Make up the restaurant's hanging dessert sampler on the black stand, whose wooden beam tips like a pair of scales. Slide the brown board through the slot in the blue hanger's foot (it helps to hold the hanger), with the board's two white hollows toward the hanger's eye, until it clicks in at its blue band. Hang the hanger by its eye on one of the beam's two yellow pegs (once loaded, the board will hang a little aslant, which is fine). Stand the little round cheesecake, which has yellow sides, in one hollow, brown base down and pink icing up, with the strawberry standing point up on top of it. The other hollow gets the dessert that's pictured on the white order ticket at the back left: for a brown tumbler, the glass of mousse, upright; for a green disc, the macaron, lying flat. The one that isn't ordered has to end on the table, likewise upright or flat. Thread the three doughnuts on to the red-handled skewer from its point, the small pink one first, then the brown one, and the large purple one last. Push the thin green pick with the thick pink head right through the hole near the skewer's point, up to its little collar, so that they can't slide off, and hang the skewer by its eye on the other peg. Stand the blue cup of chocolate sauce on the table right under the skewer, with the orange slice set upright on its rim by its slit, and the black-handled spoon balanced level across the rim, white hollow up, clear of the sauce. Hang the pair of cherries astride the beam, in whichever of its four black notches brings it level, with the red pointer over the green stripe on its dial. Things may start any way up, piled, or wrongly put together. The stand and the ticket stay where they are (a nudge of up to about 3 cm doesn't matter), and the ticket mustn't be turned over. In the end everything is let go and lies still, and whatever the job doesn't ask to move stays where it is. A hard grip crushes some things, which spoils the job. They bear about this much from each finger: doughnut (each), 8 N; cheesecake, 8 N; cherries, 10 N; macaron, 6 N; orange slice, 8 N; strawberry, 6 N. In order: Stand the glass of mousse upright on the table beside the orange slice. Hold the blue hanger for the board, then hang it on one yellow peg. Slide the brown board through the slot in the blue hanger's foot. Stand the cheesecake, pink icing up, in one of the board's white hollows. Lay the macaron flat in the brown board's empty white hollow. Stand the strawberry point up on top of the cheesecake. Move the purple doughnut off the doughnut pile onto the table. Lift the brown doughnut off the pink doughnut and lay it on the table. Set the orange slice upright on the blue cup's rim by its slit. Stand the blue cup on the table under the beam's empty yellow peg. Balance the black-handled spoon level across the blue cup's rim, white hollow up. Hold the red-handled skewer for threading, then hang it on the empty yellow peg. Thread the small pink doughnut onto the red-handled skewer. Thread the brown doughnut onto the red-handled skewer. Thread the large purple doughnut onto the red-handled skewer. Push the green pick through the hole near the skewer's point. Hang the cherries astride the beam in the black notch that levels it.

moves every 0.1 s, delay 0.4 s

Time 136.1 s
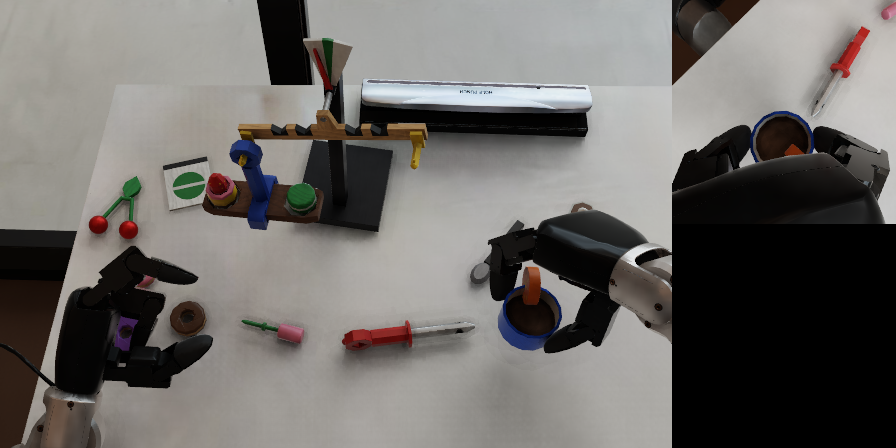C559 R530661324458586471440498580052e563617273 L458645319599486506486435575045e423636265

R483491510504523504490
R481495513503523503490
R480502520500523500490
R480508524497523496490
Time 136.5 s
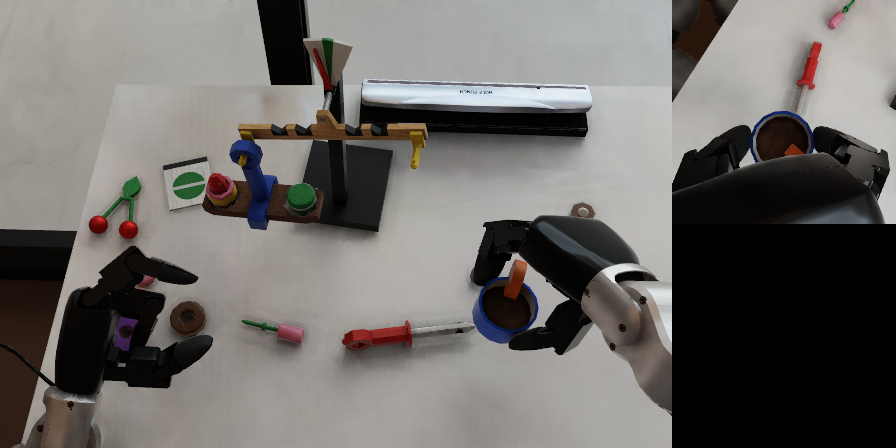C559 R524655324446584489468491594052e563618270 L458645319599486506486435575045e423636265

R481513527495522494490
R487517526495520493490
R491517524496517494490
R497511515498510495490
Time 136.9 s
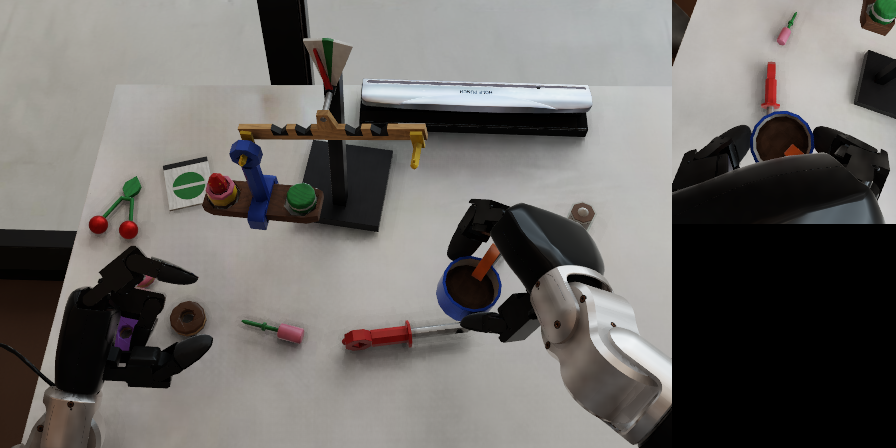C559 R515654330442581503491490599052e558624274 L458645319599486506486435575045e423636265

R497507513499508496490
R495505514500507497490
R492504515500507497490
R495504513501506497490
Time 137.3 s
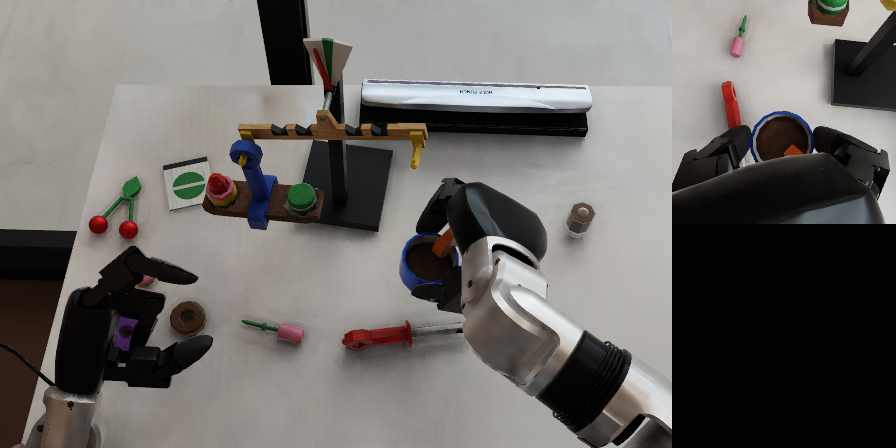C559 R509659338446584508511498599052e546629284 L458645319599486506486435575045e423636265

R495502510501505497490
R495501510502504498490
R495499510502503498490
R495499510502503498490
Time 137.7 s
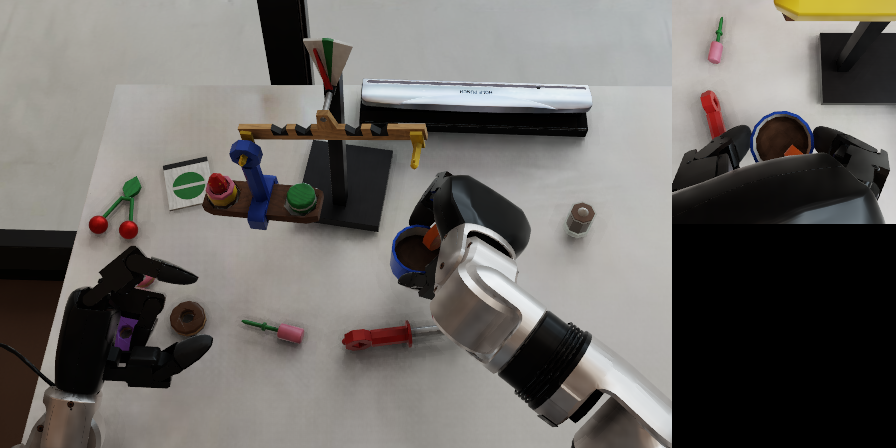C559 R507662342449585510520501598052e540630288 L458645319599486506486435575045e423636265

R494499510502503498490
R496499508503502498490
R498497506503501498490
R498496504503500499490
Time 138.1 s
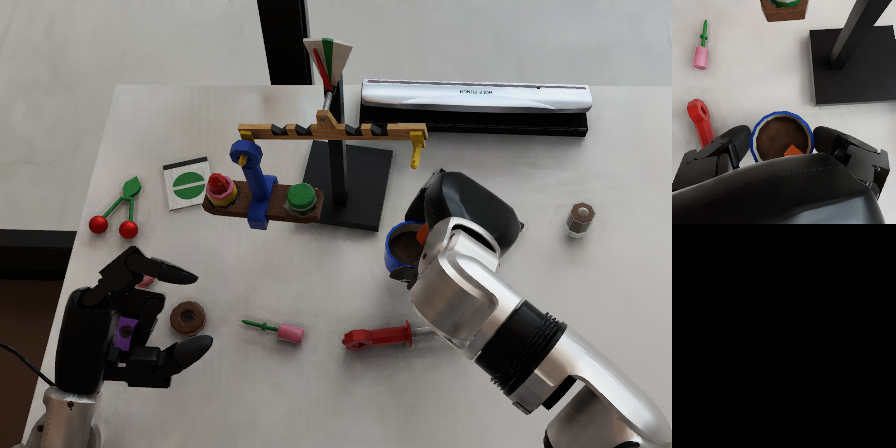C559 R505664344451586511525502597052e535630290 L458645319599486506486435575045e423636265

R497496503503499499490
R497495503503499499490
R497496503503499499490
R497496503503499499490
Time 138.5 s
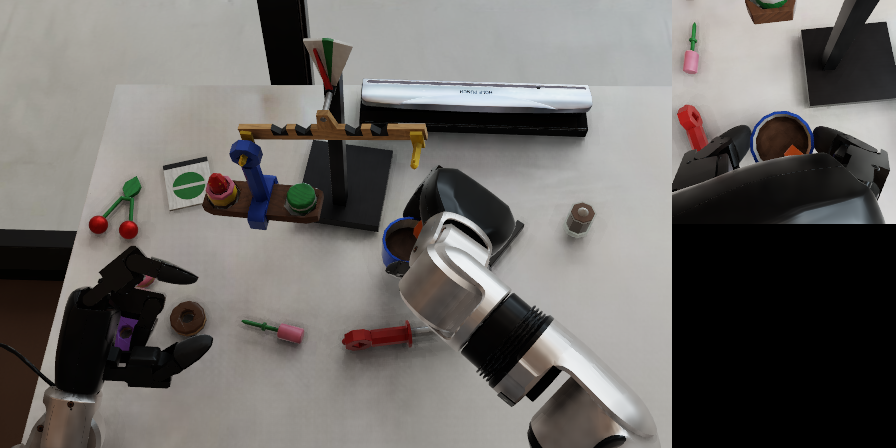C559 R505664345451587512528503596052e533630291 L458645319599486506486435575045e423636265

R498497502
R498498501
hold
hold
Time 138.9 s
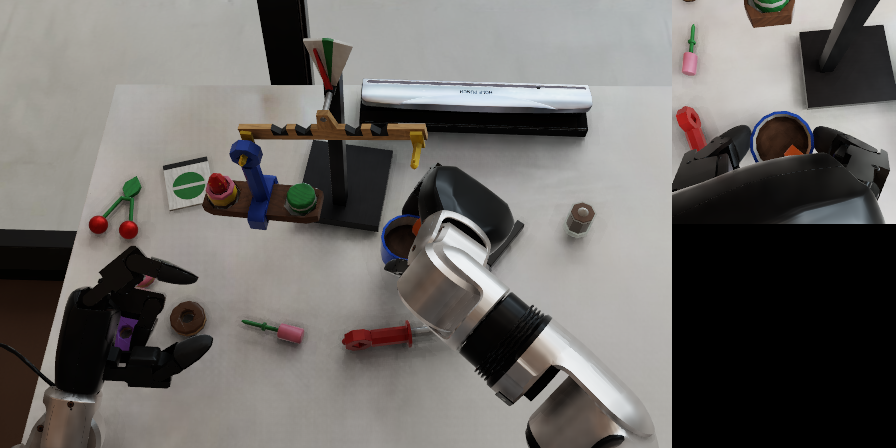C559 R505664346452587513528501596052e533630291 L458645319599486506486435575045e423636265

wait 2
R499505500
R499509500
R500511500
R502512499
R502511499
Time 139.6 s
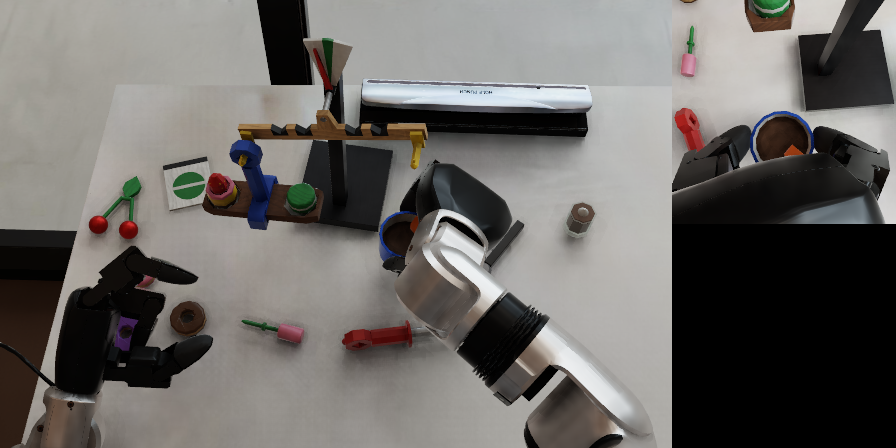C559 R504663346452587514527499596052e533630291 L458645319599486506486435575045e423636265

R502511499
R502511499
R502509499
R502507499
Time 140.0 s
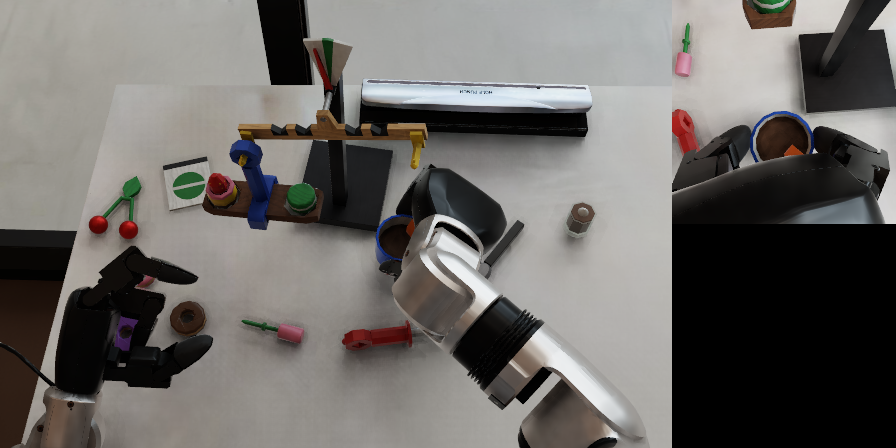C559 R503666347452586515527499596052e532631290 L458645319599486506486435575045e423636265

R502504499
R501504498
R502503498
R502503498
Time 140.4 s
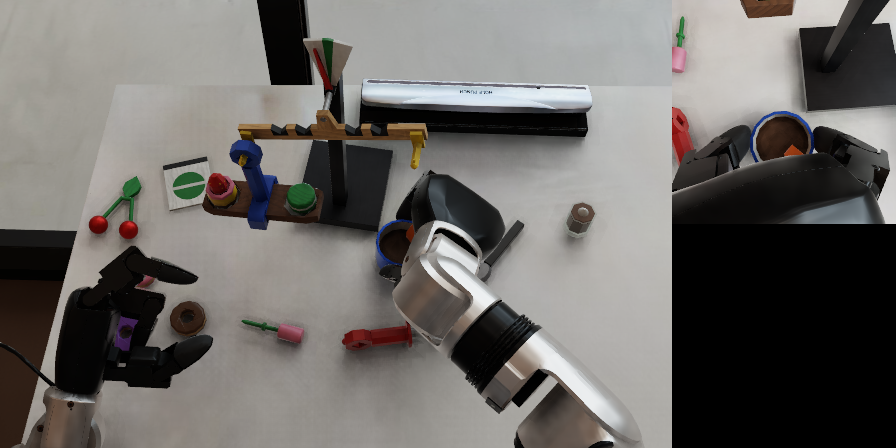C559 R504668347452586515527499596052e531631290 L458645319599486506486435575045e423636265

R501502499
R501502499
hold
hold
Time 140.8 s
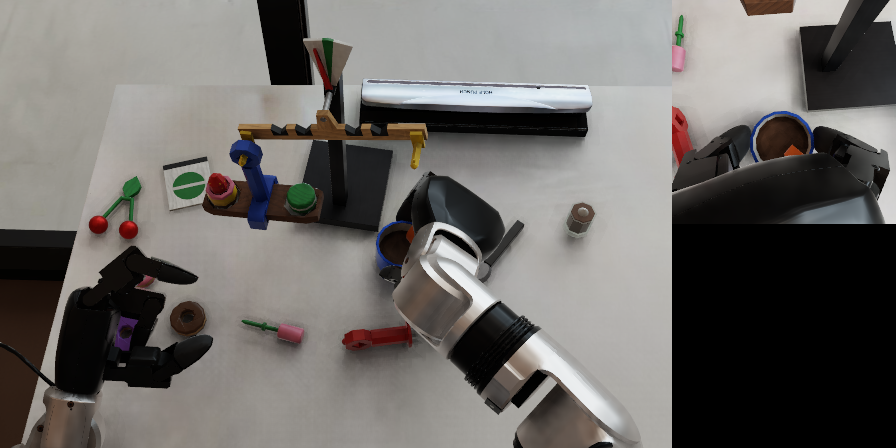C559 R504669347452587514527499596052e531631290 L458645319599486506486435575045e423636265

hold
hold
R500500500500500500523
R500500500500500500523
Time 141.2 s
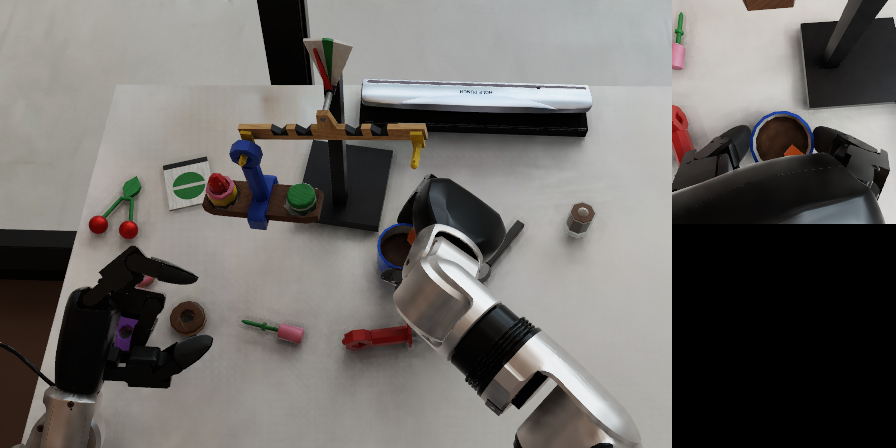C559 R504669346452587514527499596052e531632289 L458645319599486506486435575045e423636265

R500500500500500500515
R500500500500500500511
R500500500500500500508
R500500500500500500506
R500500500500500500505
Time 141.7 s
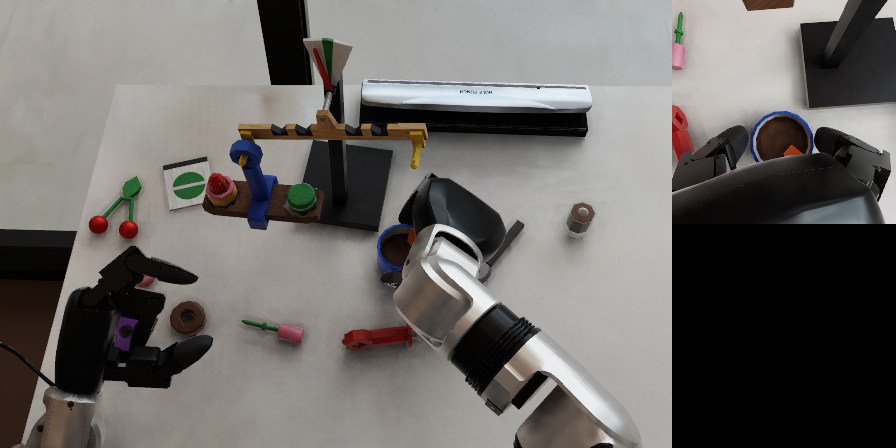C559 R504669346452587514527499596059e531632289 L458645319599486506486435575045e423636265

hold
hold
hold
hold
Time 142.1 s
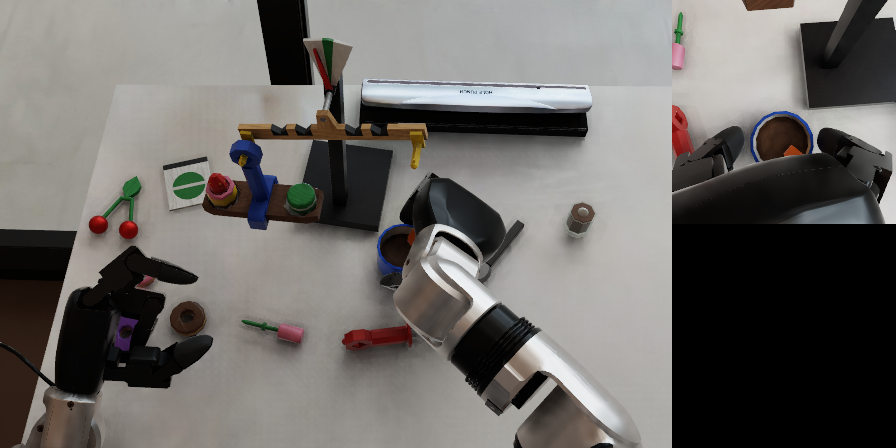C559 R504669346452587514527499596063e532631290 L458645319599486506486435575045e423636265

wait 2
R504486499
R507473498
R510470499
R510476501500499501500
R515484506503493498500
R518488510506486495500
R518493510506482492500
R515496509506481492500
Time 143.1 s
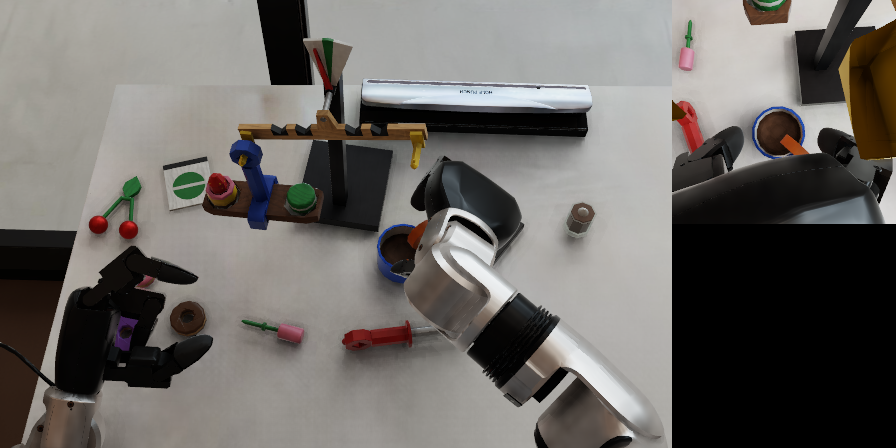C559 R507662347453587515527498596064e536629291 L458645319599486506486435575045e423636265

R515499508505482490500
R515500506504482489500
R513502504503483488500
R513503502503483487500
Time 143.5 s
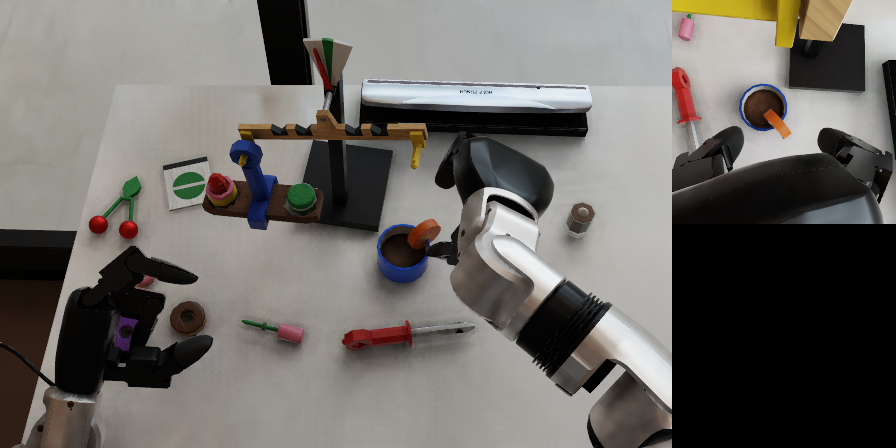C559 R514658350457589514512491599064e543624291 L458645319599486506486435575045e423636265

R512504502503483487500
R513504502504483487500
R513504501504484488500
R514503501504484488500
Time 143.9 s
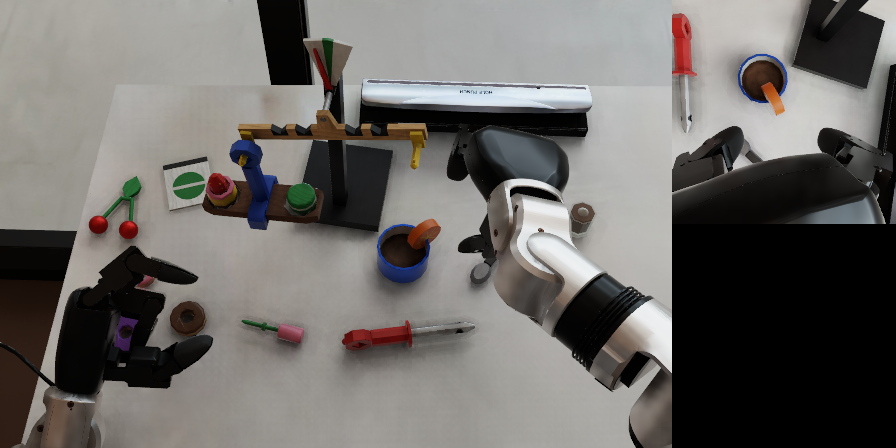C559 R519658351467594509488486598064e548621290 L458645319599486506486435575045e423636265

R514502503504484487500
R514502503504484487500
R515503503504484487500
R516503502504485488500
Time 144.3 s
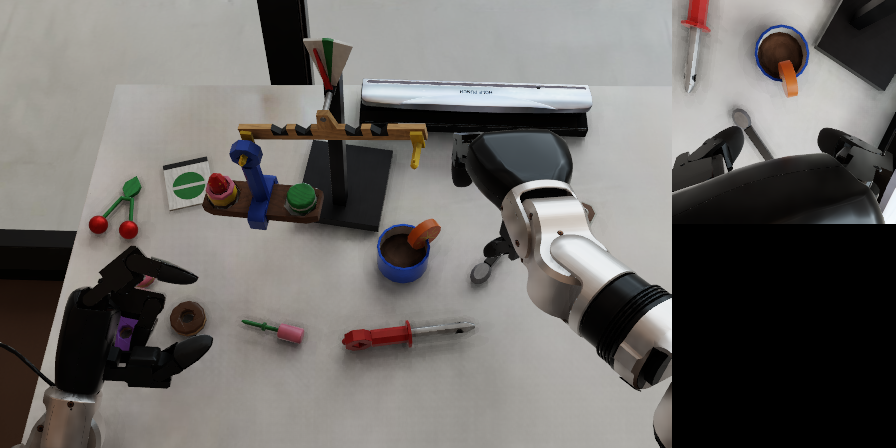C559 R523661351480598507465486593064e550618290 L458645319599486506486435575045e423636265

R515503502503486489500
R514502502503488490500
R512501503503490491500
R512501503503491492500
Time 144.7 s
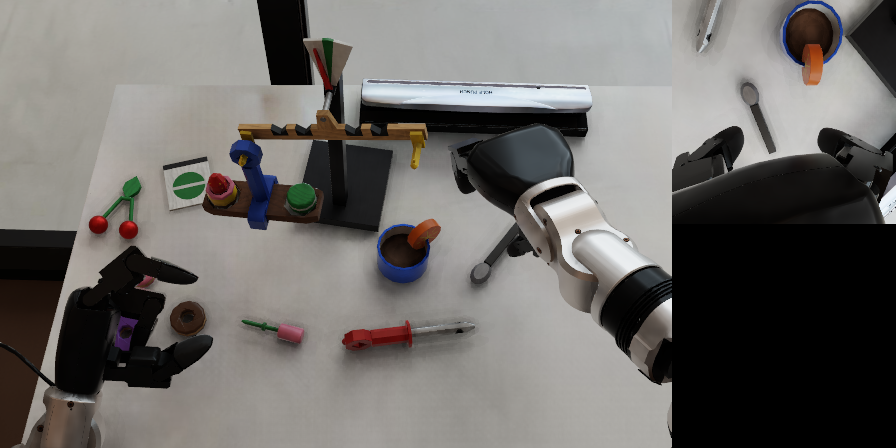C559 R527662351495600509442490581064e551616290 L458645319599486506486435575045e423636265

R513500503503491492500
R513501502502491492500
R510500502502495495500
R507498503
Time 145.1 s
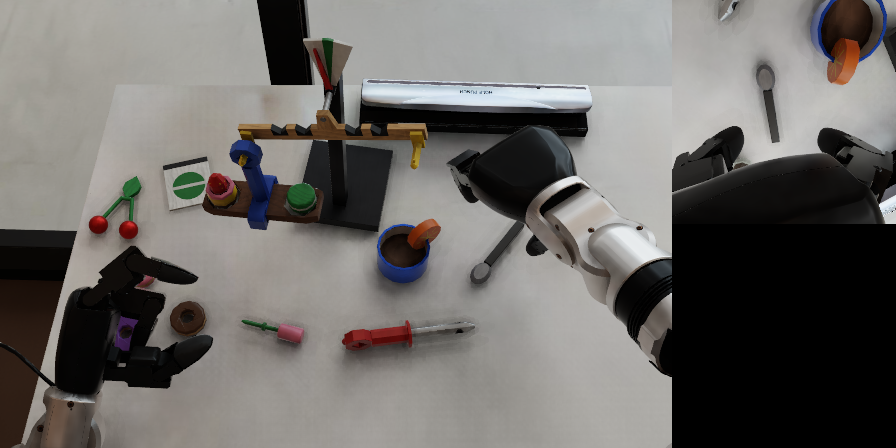C559 R530664351505599512429495570064e551614291 L458645319599486506486435575045e423636265

R504497503
R504497503
R504496503
R504496503
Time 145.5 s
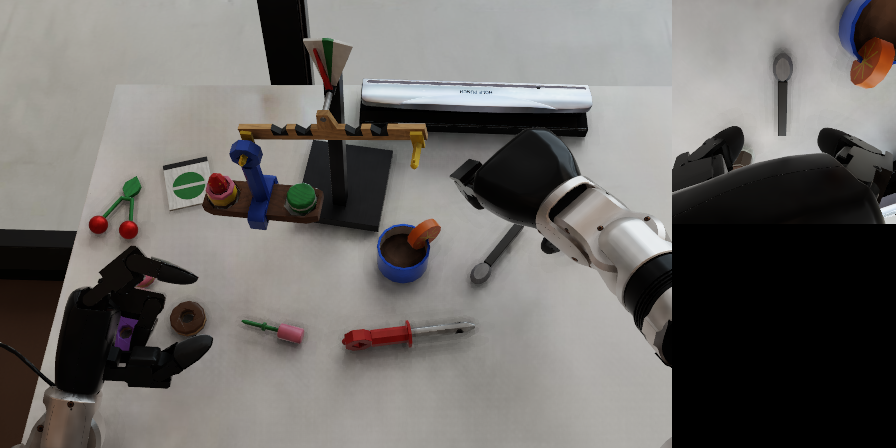C559 R532665351511598514422500563064e551614292 L458645319599486506486435575045e423636265

R504497503
R503497503
R501497502
hold
hold
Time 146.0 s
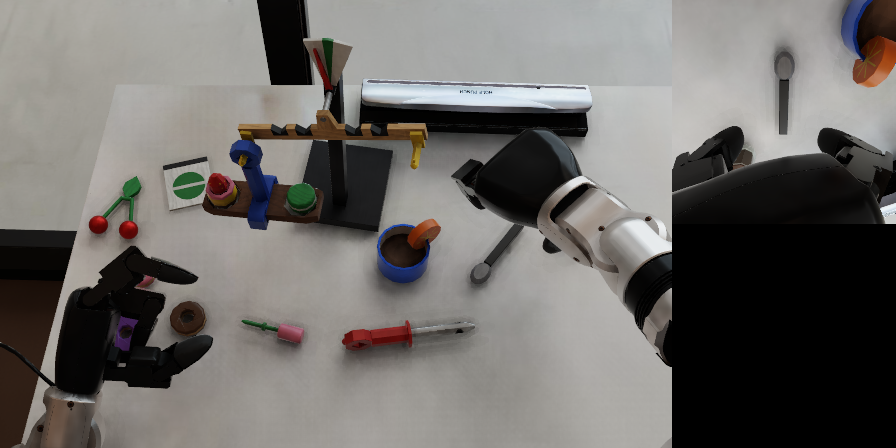C559 R532665351511598514422500563064e551614292 L458645319599486506486435575045e423636265

hold
hold
R501508501500500500460
R501514501499500500460
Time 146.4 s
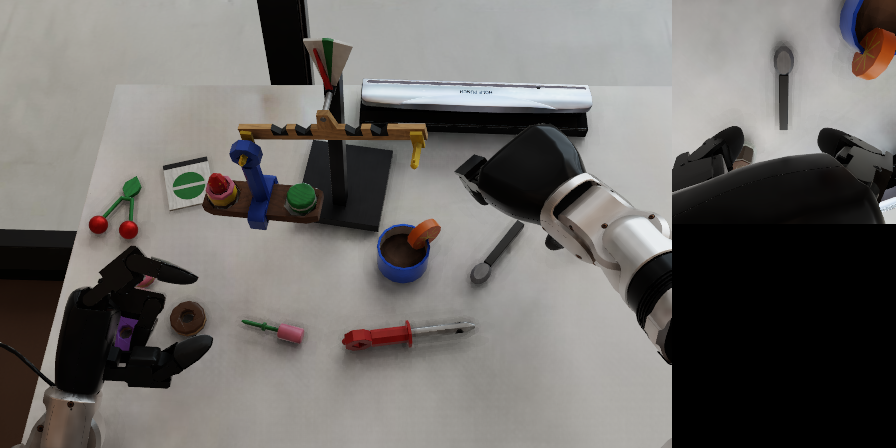C559 R533664352511598515423499564064e551613292 L458645319599486506486435575045e423636265

R502517501499500499467
R503517498499500499481
R502515498499500499491
R502513498
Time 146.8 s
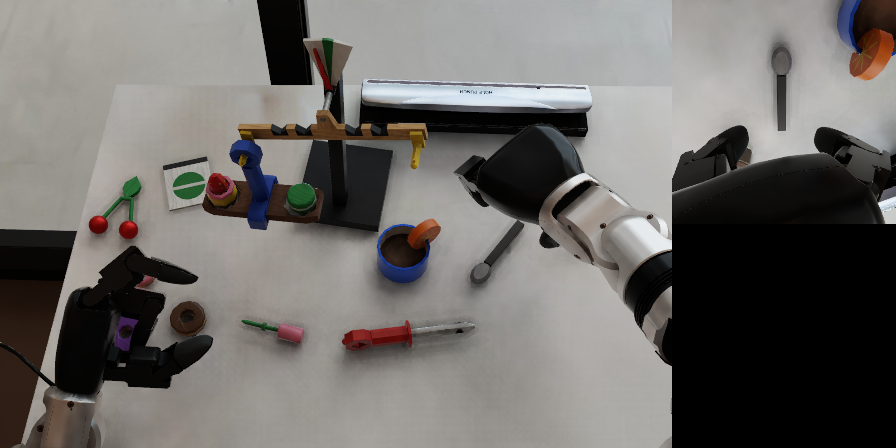C559 R532665352509598515423498564042e550614292 L458645319599486506486435575045e423636265

R501512498
R502512497
R501513497
R501511497
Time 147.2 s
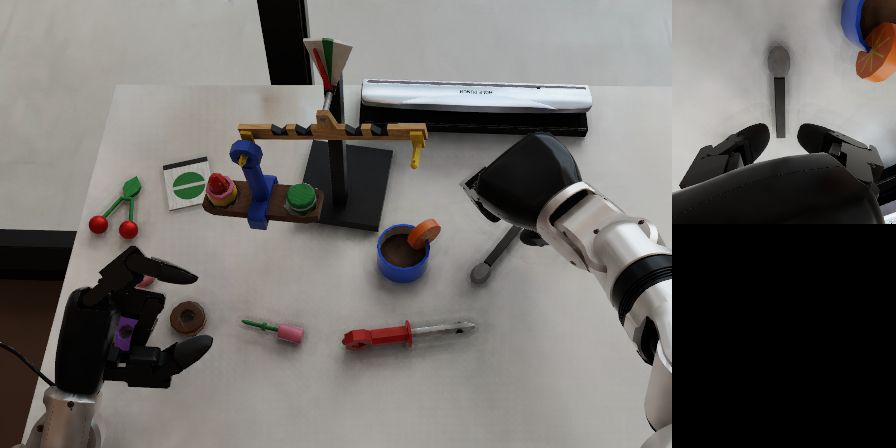C559 R533669353510598515424498565024e547616293 L458645319599486506486435575045e423636265

R501508497
R501505497
R500504497
R499504497
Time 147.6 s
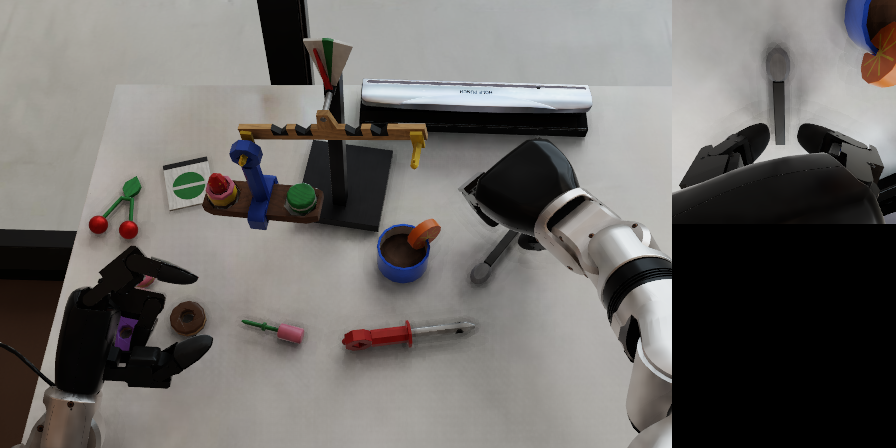C559 R533672353510598515424498565024e545618294 L458645319599486506486435575045e423636265

R499503497
R500502498
hold
hold
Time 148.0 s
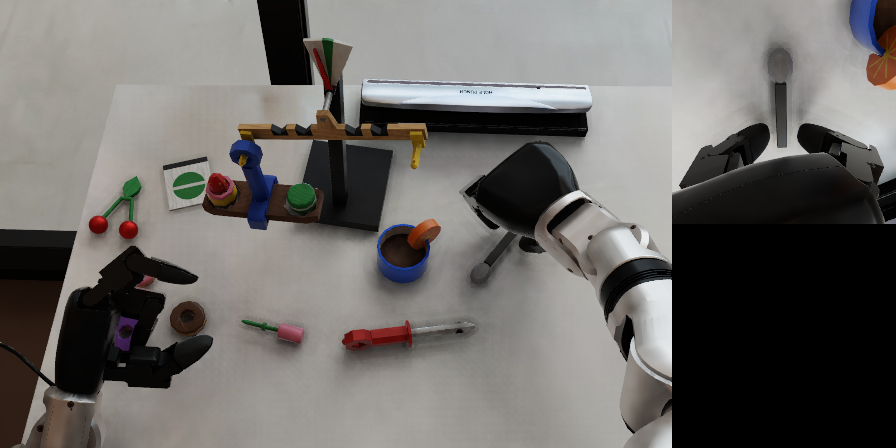C559 R533672353510598514424498565024e544618294 L458645319599486506486435575045e423636265

hold
R501500500500500500479
R501500500500500500479
R500500500500500500488
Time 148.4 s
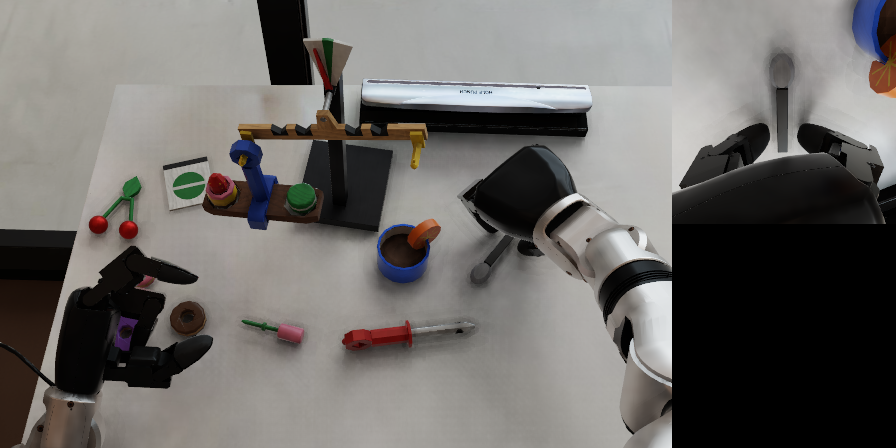C559 R533673352510598514423499564024e544618294 L458645319599486506486435575045e423636265

hold
hold
hold
hold
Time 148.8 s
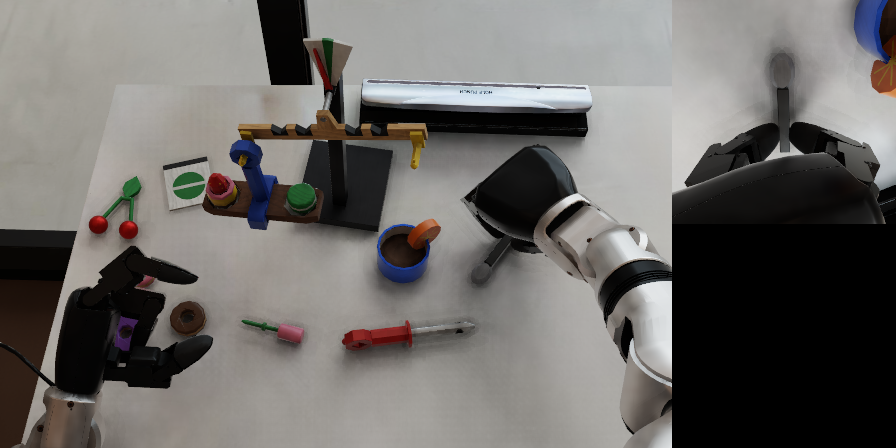C559 R533673352511598514423499564008e545618294 L458645319599486506486435575045e423635264

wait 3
R498486498 L519486499495500498495
R496471495 L537472499491500497495
R488462490498500507497 L546473500489500496495
R478461487497500515497 L544481503489500496495
R478465487496501517497 L534490505490499497495
R479466487496501518497 L535495507492500499495
R479465487495502519497 L537499509493499500495
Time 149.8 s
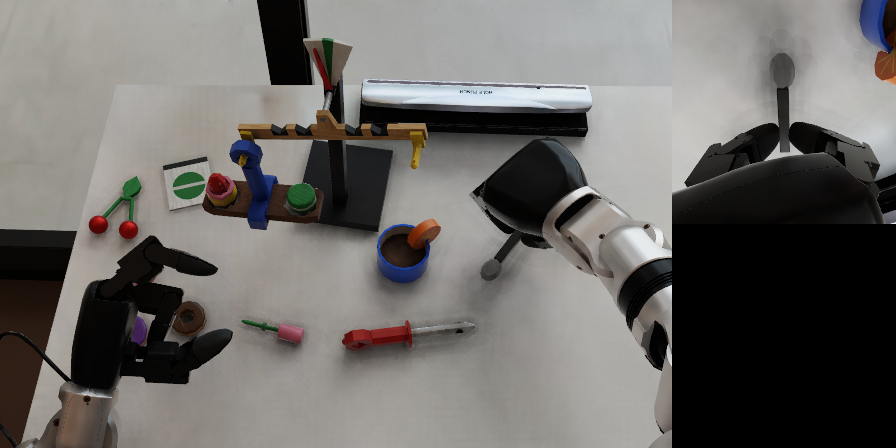C559 R535668351513598513424501565008e550615292 L465640319599485507485440579045e420634263

R483471490496502516497 L531502508495499501495
R484476492497501515497 L527511510496499503495
R486480494497501515497 L526519514497500503495
R488480493497502516497 L528526517498500504495
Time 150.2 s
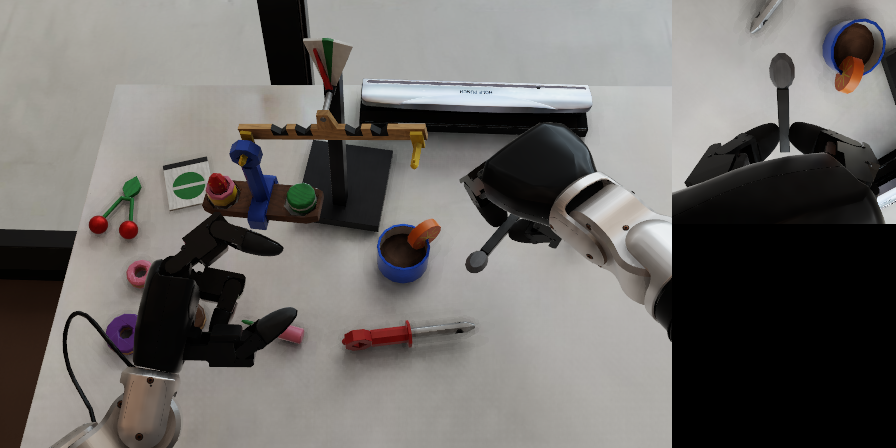C559 R528655345493600507426490567007e557610287 L480635322598482510482450585040e423636266

R491484496498501512497 L518521511498500503495
R490487496497501514497 L509511503500501502495
R488488496496502519497 L503502499501501501495
R487488496495503523497 L503498498501501501495
